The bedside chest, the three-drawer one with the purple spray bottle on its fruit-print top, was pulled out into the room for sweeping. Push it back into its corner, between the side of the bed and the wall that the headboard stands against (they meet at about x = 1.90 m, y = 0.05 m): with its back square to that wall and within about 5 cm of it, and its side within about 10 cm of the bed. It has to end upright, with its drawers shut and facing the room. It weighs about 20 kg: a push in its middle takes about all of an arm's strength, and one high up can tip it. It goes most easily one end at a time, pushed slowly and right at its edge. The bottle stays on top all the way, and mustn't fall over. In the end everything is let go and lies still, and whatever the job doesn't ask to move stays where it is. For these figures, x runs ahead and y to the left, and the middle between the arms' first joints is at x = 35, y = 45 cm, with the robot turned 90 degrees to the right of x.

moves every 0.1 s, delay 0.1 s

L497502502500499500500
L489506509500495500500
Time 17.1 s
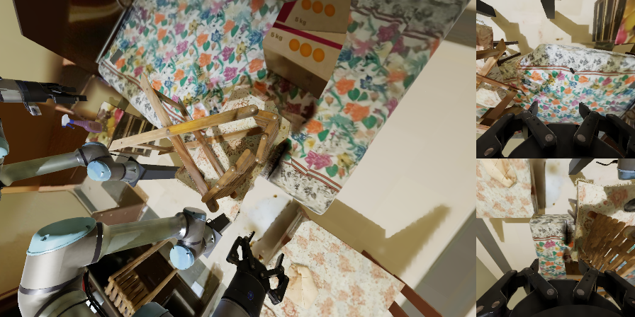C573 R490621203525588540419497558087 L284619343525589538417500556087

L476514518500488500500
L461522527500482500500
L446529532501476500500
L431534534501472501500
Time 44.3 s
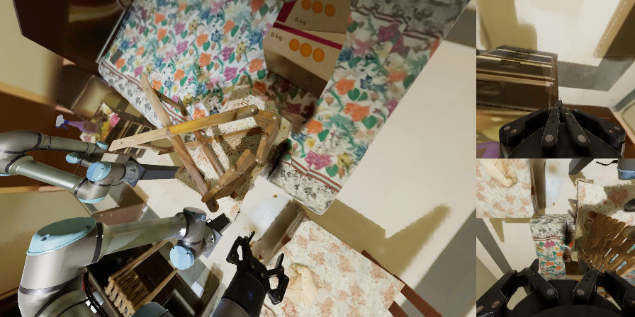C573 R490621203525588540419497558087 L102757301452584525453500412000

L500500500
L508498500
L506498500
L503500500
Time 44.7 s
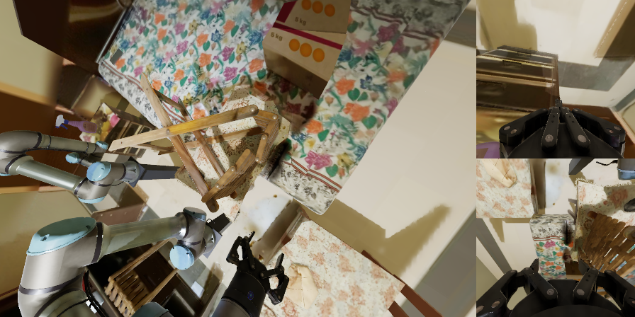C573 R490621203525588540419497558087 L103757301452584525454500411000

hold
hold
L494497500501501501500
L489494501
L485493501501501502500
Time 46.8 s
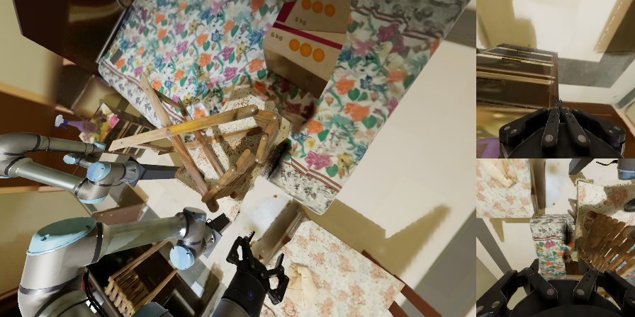C573 R490621203525588540419497558087 L098755301452583528450500413000

L500500500500500500500
L500500500
L508500498
L505500499
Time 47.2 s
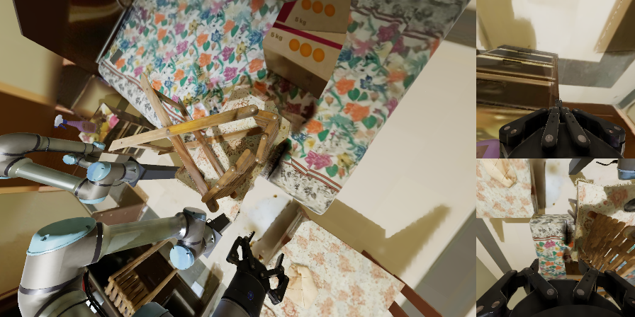C573 R490621203525588540419497558087 L098756301453584528450500413000

L503500499
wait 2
L495500500501500501500
L489498501
L485498501501501501500
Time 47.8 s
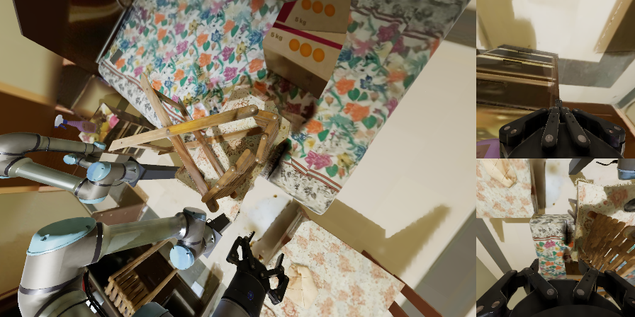C573 R490621203525588540419497558087 L097755301452583528450500413000

L487498502500503500500
L486495505500503501500
L500500500500500500500
L500500500
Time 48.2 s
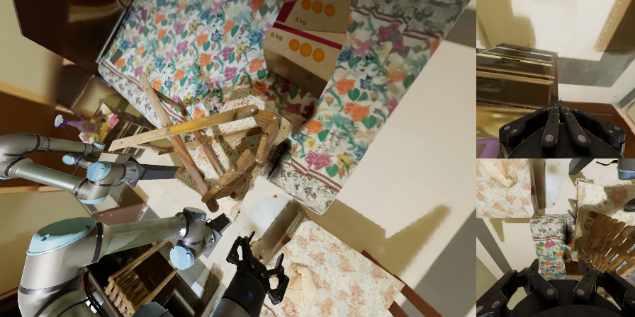C573 R490621203525588540419497558087 L095756301453584528449500414000

L510499498
L508500498
L502500499
hold
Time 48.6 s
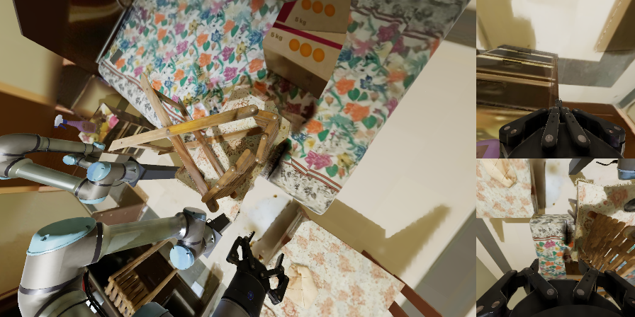C573 R490621203525588540419497558087 L097756300453583528449501414000

L495499501
L489497502500501501500
L486495502
L486494503500502502500
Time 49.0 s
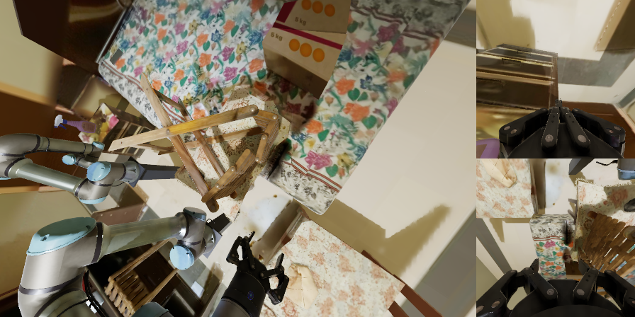C573 R490621203525588540419497558087 L095756301453583528449500414000

L486493506501503501500
L500500500500500500500
L500500500
L511501496
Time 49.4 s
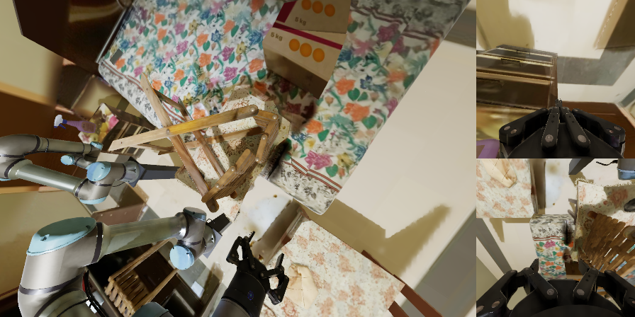C573 R490621203525588540419497558087 L093756301454584529447500415000

L506501497
L503501499
hold
L495500502500501500500
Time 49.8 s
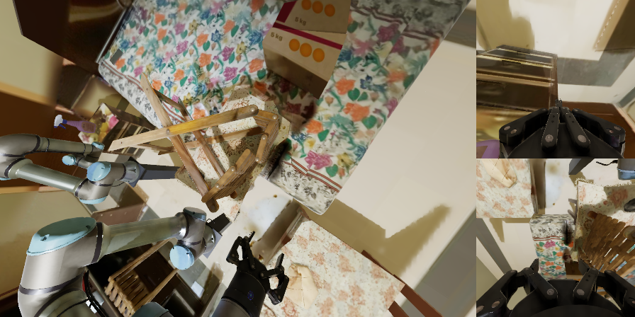C573 R490621203525588540419497558087 L095756300453584528448500414000

L490498503501502501500
L488497504
L489497504501502500500
L487496506500503500500
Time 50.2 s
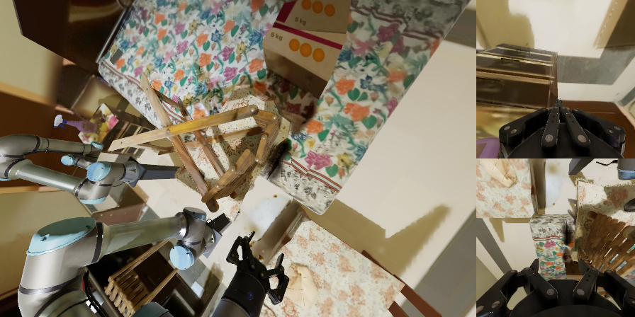C573 R490621203525588540419497558087 L093755301453583530447500415000

L500500500500500500500
L500500500
L509499497
L508499497
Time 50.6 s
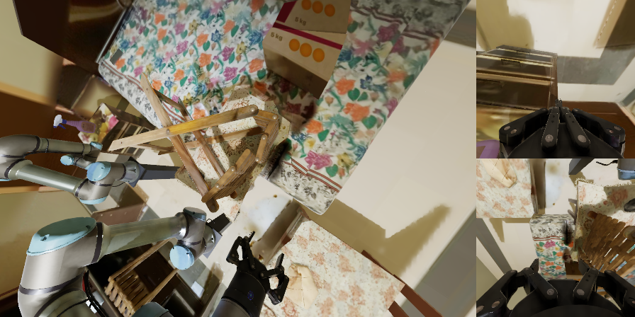C573 R490621203525588540419497558087 L092756301454584530446500416000

L502500499
hold
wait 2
L495498503
L491496506500501501500
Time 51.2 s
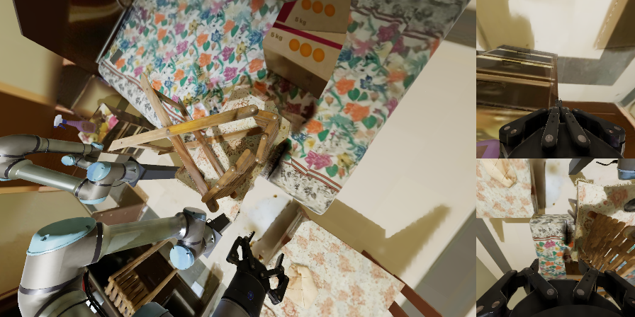C573 R490621203525588540419497558087 L093756300454584529447500415000

L490495507
L489494507501502502500
L487493507501502501500
L485491509501503502500
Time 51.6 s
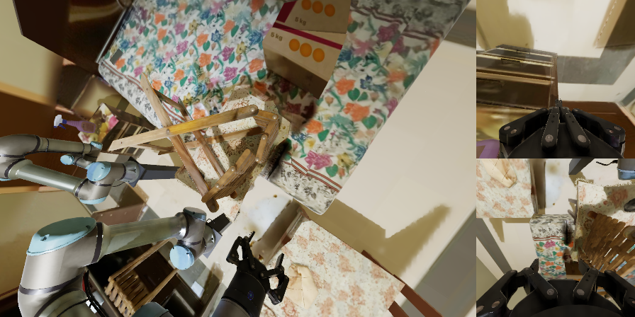C573 R490621203525588540419497558087 L091756302454584529446500416000

L484492509501503502500
L500500500500500500500
L500500500500500500500
L513501496
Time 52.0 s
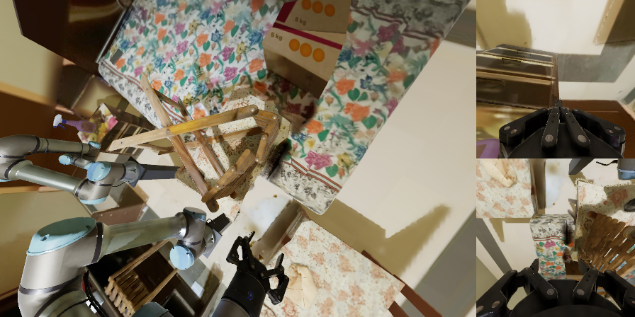C573 R490621203525588540419497558087 L088755302454584530444500417000

L510501497
L503499499
hold
hold
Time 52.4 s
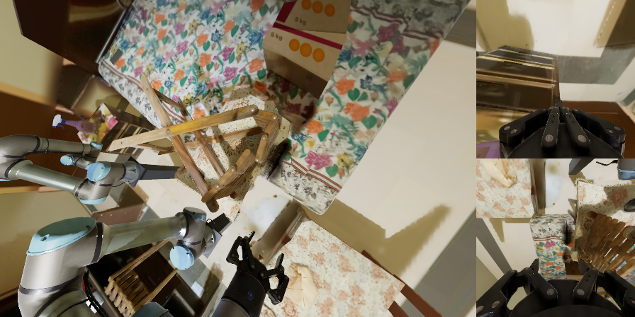C573 R490621203525588540419497558087 L091756301454584530445500416000

L494497502
L489495504501501501500
L486494505
L487495504501502501500
L488496505500502501500
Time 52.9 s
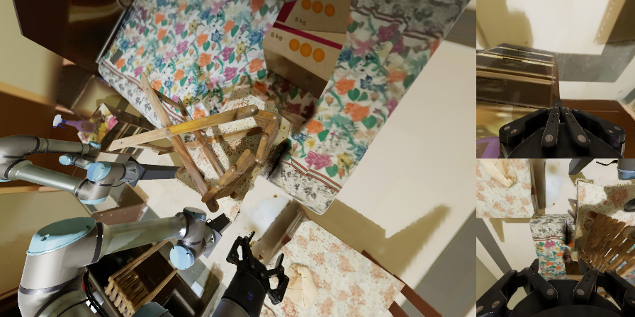C573 R490621203525588540419497558087 L088755303454583531444500417000

L486493507501503501500
L500500500500500500500
L500500500
L509501497
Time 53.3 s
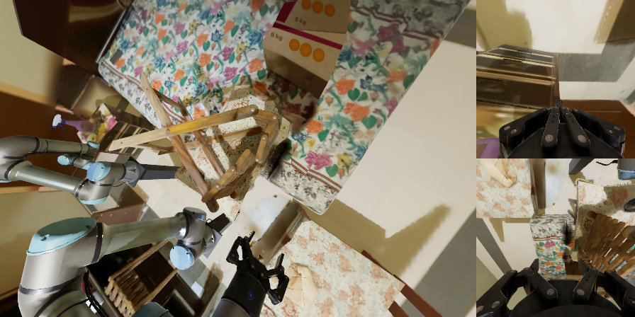C573 R490621203525588540419497558087 L087755303456584531443501418000

L508501497
L503501498
hold
L495500501
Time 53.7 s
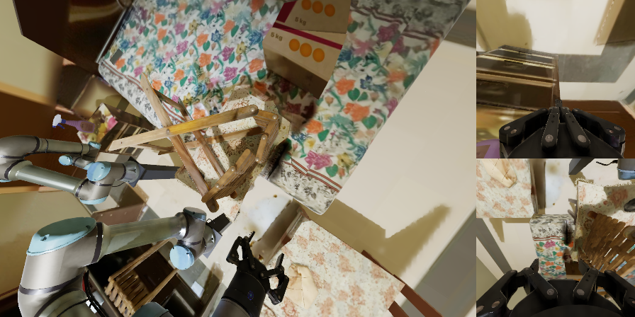C573 R490621203525588540419497558087 L089755302455584531444500417000

L489498502501501501500
L485498502
L487498503501502501500
L487497506500503501500
L500500500500500500500
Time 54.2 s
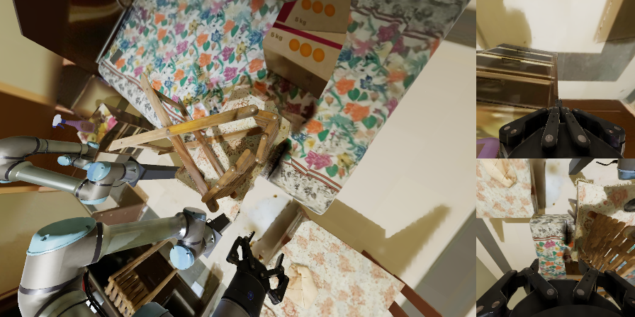C573 R490621203525588540419497558087 L086756302455584532443501418000

L500500500
L511501496
L506500498
L503500499
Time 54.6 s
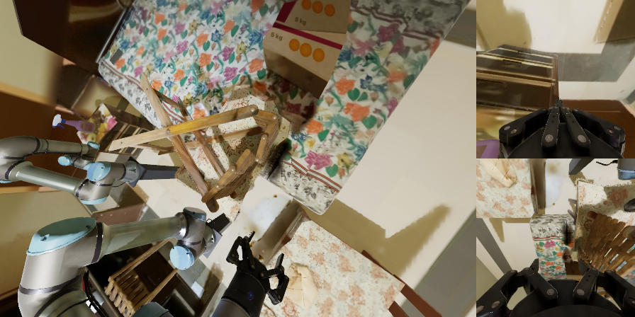C573 R490621203525588540419497558087 L087756302456584532443501418000

hold
hold
L494498502500501501500
L489496504
L487496505500502501500
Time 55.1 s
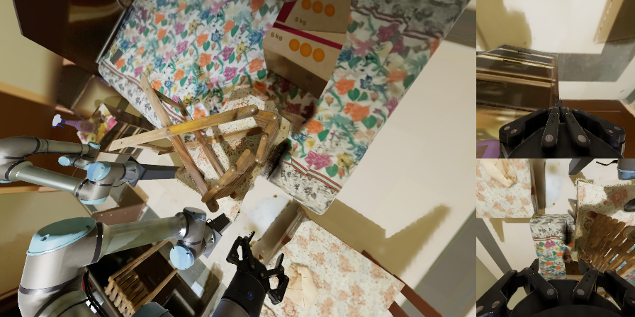C573 R490621203525588540419497558087 L086756302455583532442500418000

L488496505500502501500
L488495506501503501500
L486493508501503501500
L500500500500500500500
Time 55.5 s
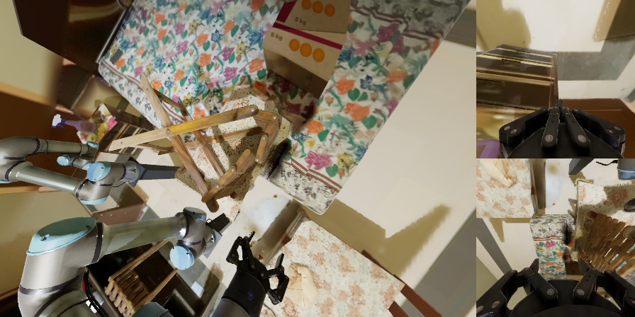C573 R490621203525588540419497558087 L084756303456584532441500419000

L500500500
L507501497
L506500498
L503502498
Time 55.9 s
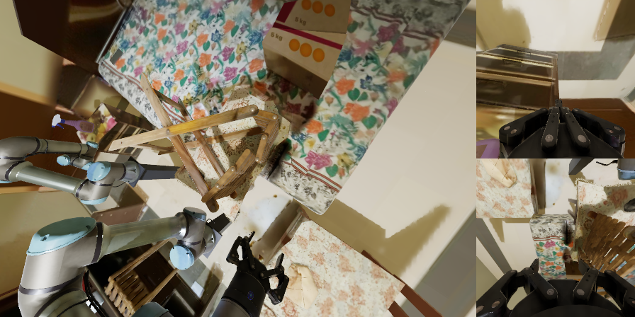C573 R490621203525588540419497558087 L084755303456584532441500419000

hold
L494500501500502500500
L489499503
L486499503501503501500
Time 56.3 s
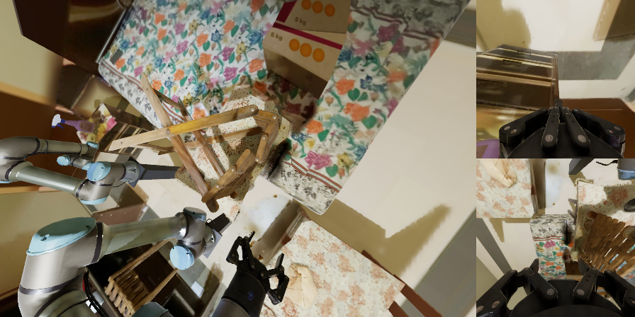C573 R490621203525588540419497558087 L083755303456584533440500420000

L488499504
L486496507501503501500
L486493509501503501500
L500500500500500500500
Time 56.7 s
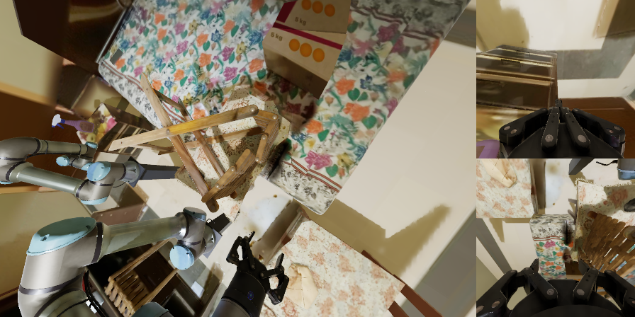C573 R490621203525588540419497558087 L081756303457584534439500421000

L500500500
L508501496
L504499499
L502500498
